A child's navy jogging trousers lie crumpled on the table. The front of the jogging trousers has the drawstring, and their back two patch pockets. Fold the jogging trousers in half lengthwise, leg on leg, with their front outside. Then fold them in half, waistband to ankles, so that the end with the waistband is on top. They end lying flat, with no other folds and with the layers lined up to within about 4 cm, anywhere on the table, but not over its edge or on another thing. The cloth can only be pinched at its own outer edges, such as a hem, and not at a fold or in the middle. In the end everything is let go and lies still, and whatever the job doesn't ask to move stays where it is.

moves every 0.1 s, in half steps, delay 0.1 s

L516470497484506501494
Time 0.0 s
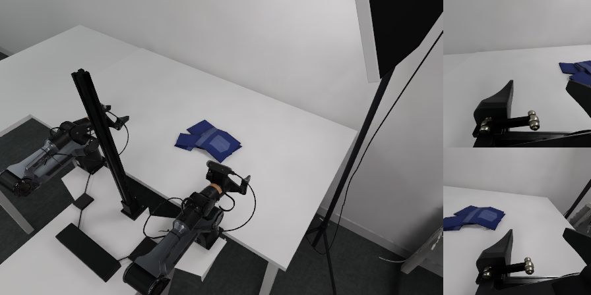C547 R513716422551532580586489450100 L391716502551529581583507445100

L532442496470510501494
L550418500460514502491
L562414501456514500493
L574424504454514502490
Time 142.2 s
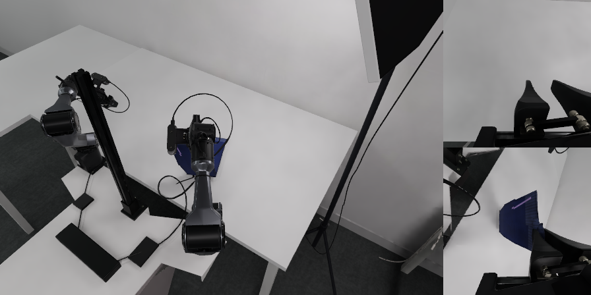C547 R474682430481573565502434575012 L381713514534578553585499447041

R505526482488504497490
R505526482488502497490
R507522486490502496490
R508518490492502496490
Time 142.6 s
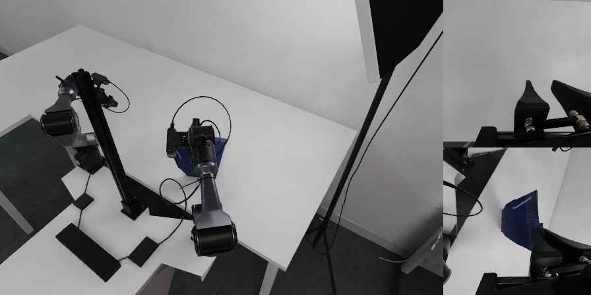C547 R474684428481575564503435576012 L381713514534578553585499447041

R506514492492502496490
R506512494492502498490
R506512494494502496490
R508512496494502496490
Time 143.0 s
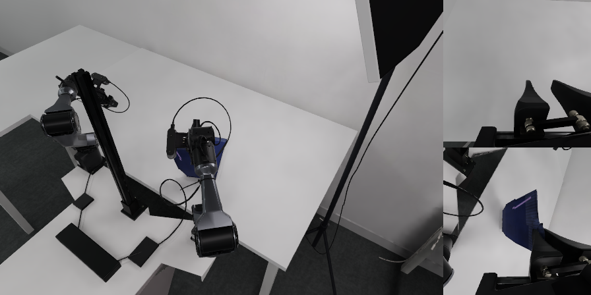C547 R474685428482575563503436577012 L381713514534578553585499447041

R502510496494500498490
R504506498
R502504500
hold
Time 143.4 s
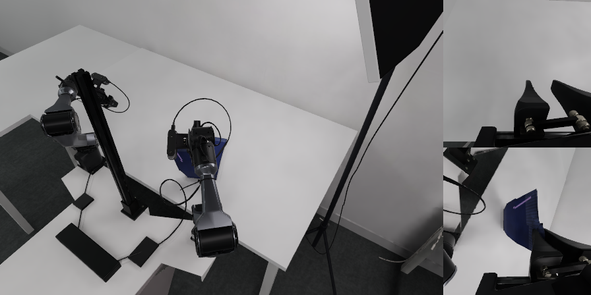C547 R475686427483577562503437578012 L381713514534578553585499447041

hold
hold
hold
R505502530500504502490
R515502559500508504490
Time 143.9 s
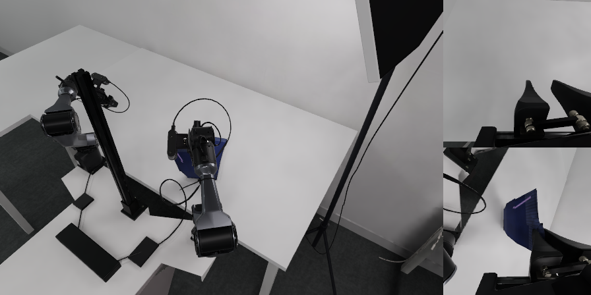C547 R475686427483577561503438578012 L381713514534578553585499447041

R518500575502508504490
R518496585506506506490
R518494591508504508490
R518494589508504508490
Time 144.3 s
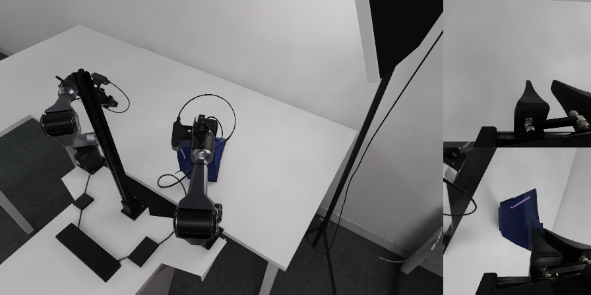C547 R478689438484579560508441580012 L381713514534578553585499447041

R518498589504504506490
R520502589502504504490
R520504585500506504490
R520512583494506504490
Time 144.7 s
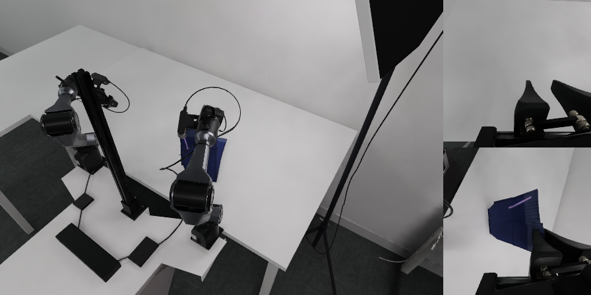C547 R481691452482579559512443581012 L381713514534578553585499447041

R518520583490506504490
R518522579488506503490
R518526577486506505490
R518530577484506505490
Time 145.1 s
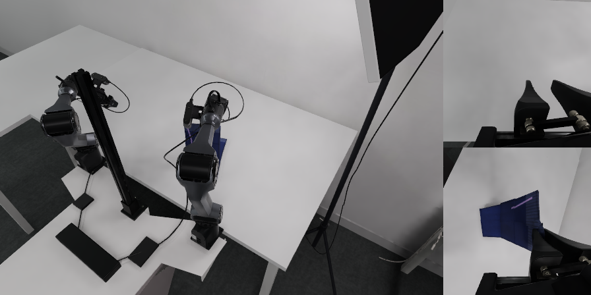C547 R484697465481584551515451586012 L381713514534578553585499447041

R516532571484504503490
R515540563482504503490
R515548559480502503490
R515550555480500503490
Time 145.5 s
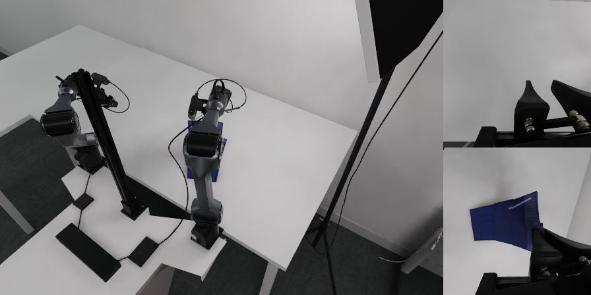C547 R486704477480588543518461590012 L381713514534578553585499447041

R515554551480500503490
R514558549480500503490
R514556545482500503490
R514560541482500501490
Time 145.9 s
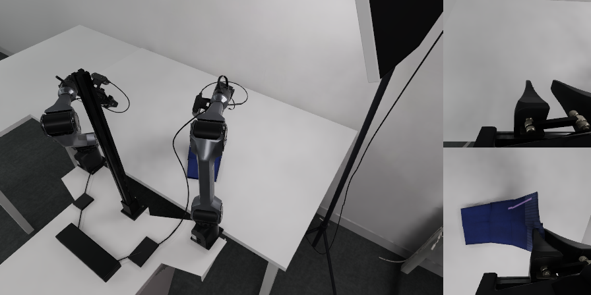C547 R487715487477592532519472594012 L381713514534578553585499447041

R514564539482500501490
R514562535482500503490
R512566533482500503490
R512566531482500501490
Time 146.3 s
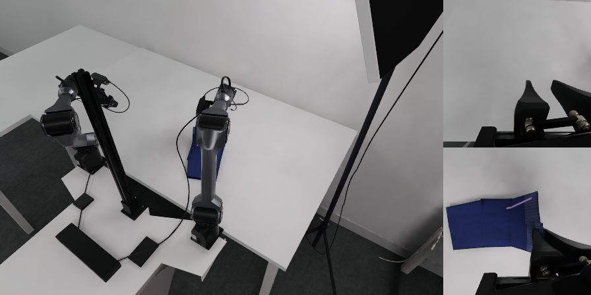C547 R489725493476594523519481596012 L381713514534578553585499447041

R511562527484502501490
R509540518490502500490
R507532512492500500490
R506528510
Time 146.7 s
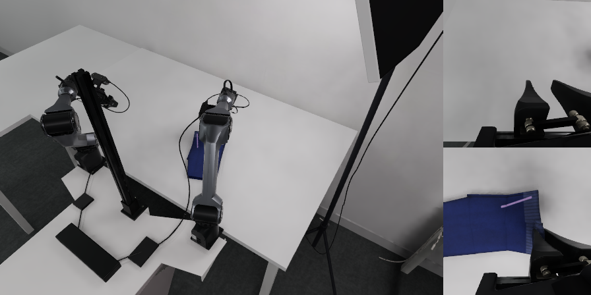C547 R490738498474595514520491597012 L381713514534578553585499447041

R506526510494500500490
R504524508
R504518508
R504512506498500498490
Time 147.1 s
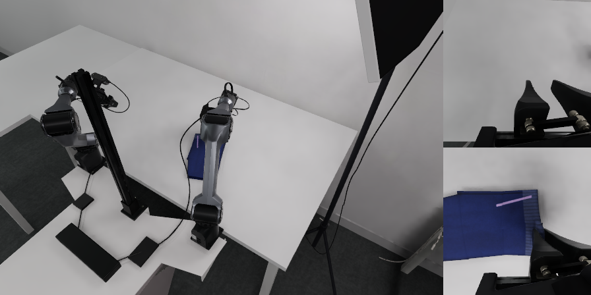C547 R491743499473596511520494598012 L381713514534578553585499447041

R504510506
R504510508498500498490
R504510508
R504508506
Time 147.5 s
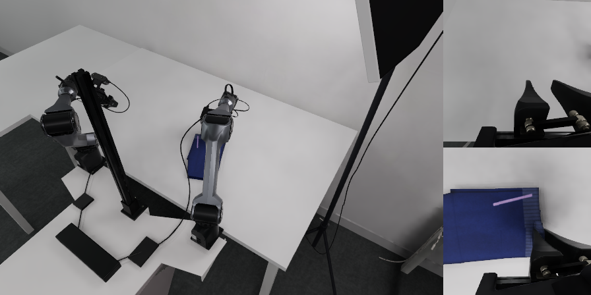C547 R491746500473596510521495598012 L381713514534578553585499447041

R504502502
hold
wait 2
R502500500498498498514
R502500500498498500507
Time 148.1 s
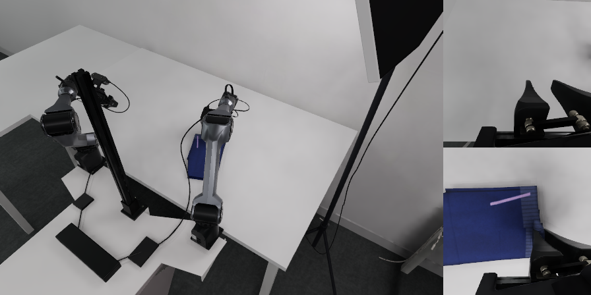C547 R491747501473596510521495598012 L381713514534578553585499447041

hold
R500500496
hold
hold
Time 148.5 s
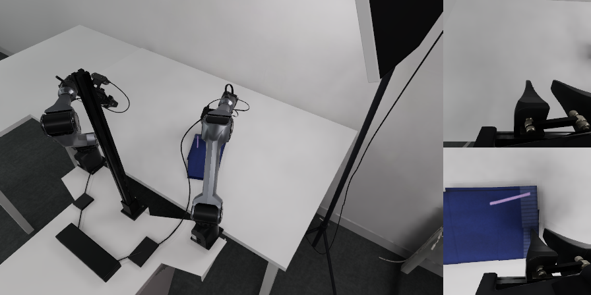C547 R491747501473596510520496598019 L381713514534578553585499447041

hold
R502494500500500500513
R502488500502502500513
R510456494508504498508
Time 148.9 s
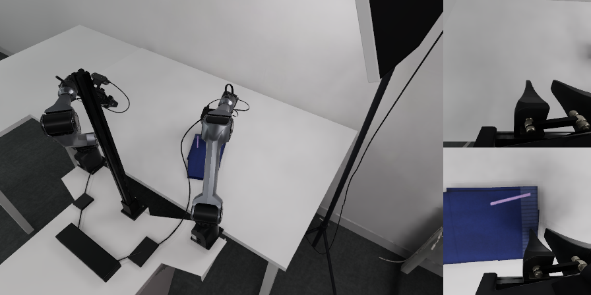C547 R491747501473596509520496598027 L381713514534578553585499447041

R519424485512506497500
R536418468512514497500
R548424458510520498500
R553438445506522498500
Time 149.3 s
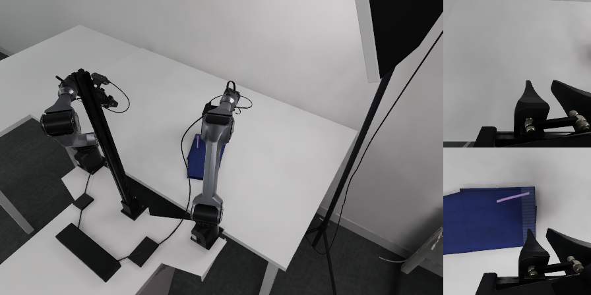C547 R495738497475596513524493597032 L381713514534578553585499447041

R538460464506516498500
R538462464506518498500
R542460458506520498500
R554456449506524498500
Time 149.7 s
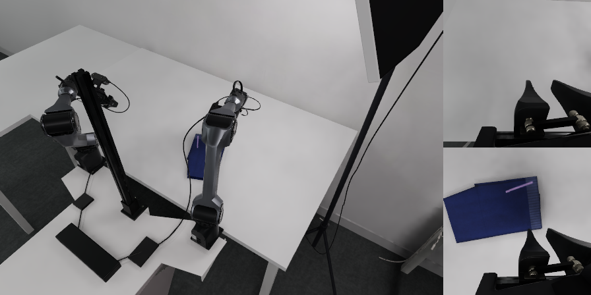C547 R501733489476596515533494594032 L381713514534578553585499447041

R542462466508518498500
R542464464508518498500
R546464456508520496500
R553462447508522496500
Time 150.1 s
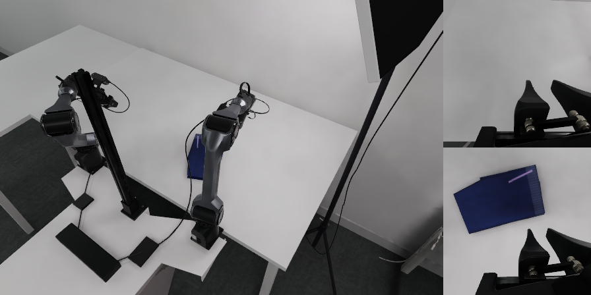C547 R509728481478596517542494590032 L381713514534578553585499447041

R540468464508518498500
R542470464508518498500
R546470456508520498500
R553468443506524496500
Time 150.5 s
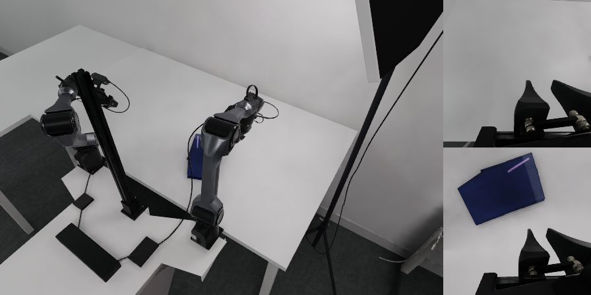C547 R516724473481596520552492585032 L381713514534578553585499447041

R538472460506516498500
R538476460506516498500
R544478452506518498500
R551476439506522498500
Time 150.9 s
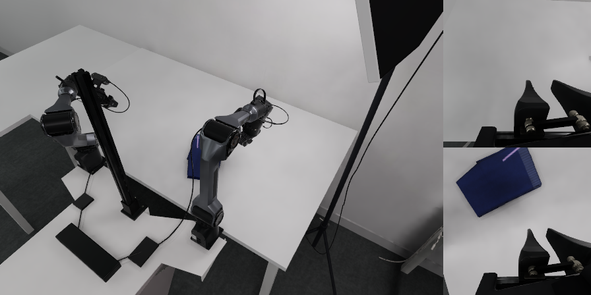C547 R524721466484596523560491580032 L381713514534578553585499447041

R538478456506516498500
R536480456506516498500
R540482450506518498500
R543482444506520498500
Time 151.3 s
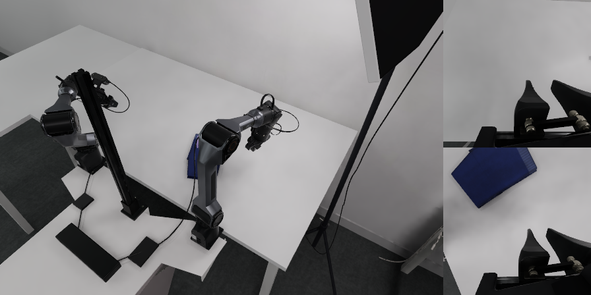C547 R533719457489596526569489571032 L381713514534578553585499447041

R534484456506516500500
R526486465506514500500
R523488469504512500500
R521488471504510500500
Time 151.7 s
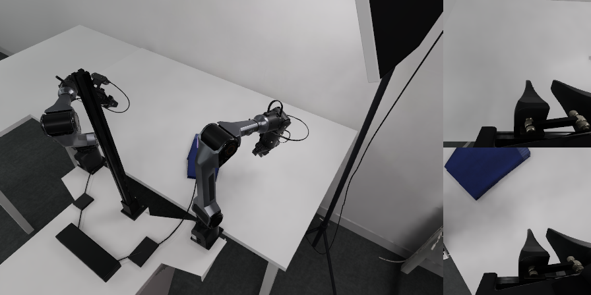C547 R540718449492596527576488564032 L381713514534578553585499447041

R517488475504508498500
R513488479506508498500
R509488484506506498500
R507488488504506498500
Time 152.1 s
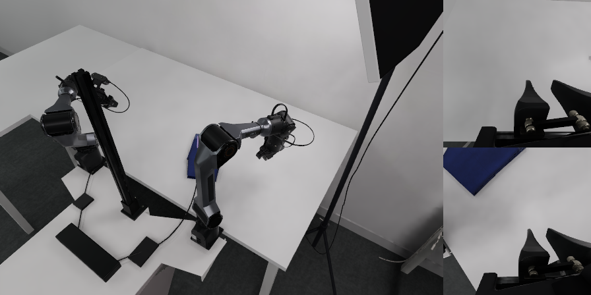C547 R544718444494596528579488560032 L381713514534578553585499447041

R508490490504504498500
R508490490504506500500
R507490488504506500500
R504490494
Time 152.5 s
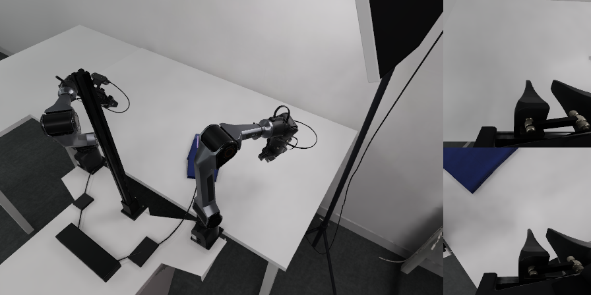C547 R546717442495596528581488557032 L381713514534578553585499447041

R500490498
R496490502
R496490502
R496490504
R496490504
R496492502
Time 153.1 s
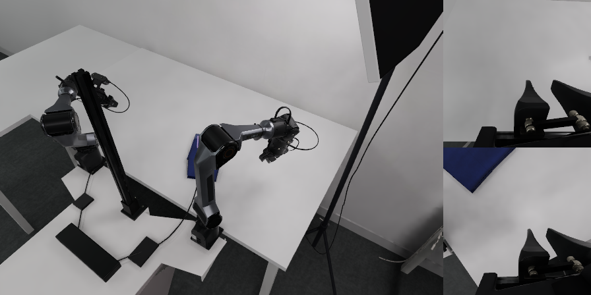C547 R546717441495596528582488556032 L381713514534578553585499447041

R496494502
hold
hold
hold
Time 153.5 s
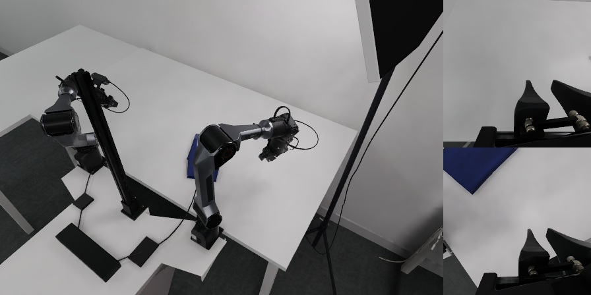C547 R546716441495595530582487556032 L381713514534578553585499447041

hold
hold
hold
hold
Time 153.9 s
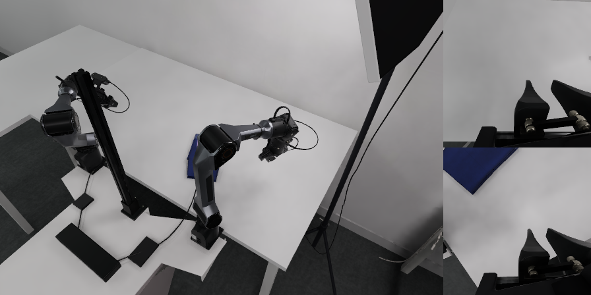C547 R546716441495595530582487556032 L381713514534578553585499447041

hold
hold
hold
hold
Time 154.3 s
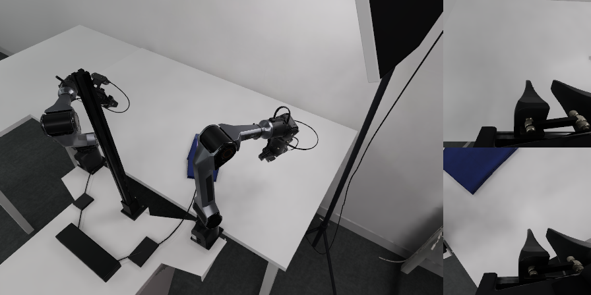C547 R546716441495595530582487556032 L381713514534578553585499447041

hold
hold
hold
hold
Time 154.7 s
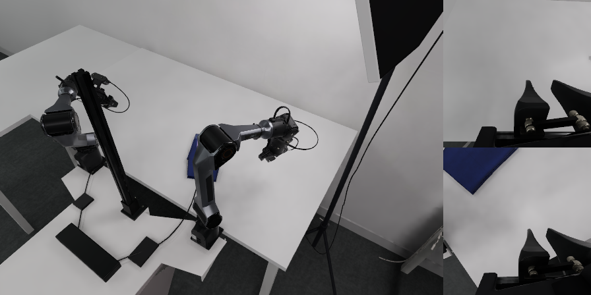C547 R546716441495595530582487556032 L381713514534578553585499447041

done
